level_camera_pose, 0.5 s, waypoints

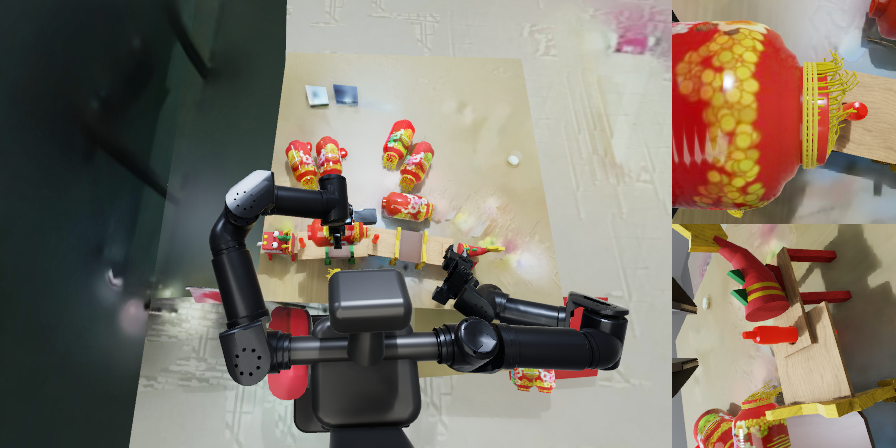R 416 1094 272, 33 70 63, -88 -1 47, 34. L -7 1096 342, 1 100 0, 5 0 -100, 104. Camera 1326, -1 95 32, 100 1 0
R604773318533570563412499547034 L498774336501600500505500400104

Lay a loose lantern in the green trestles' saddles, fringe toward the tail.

R604774318533570564412499547035 L500790336500600499505499400064
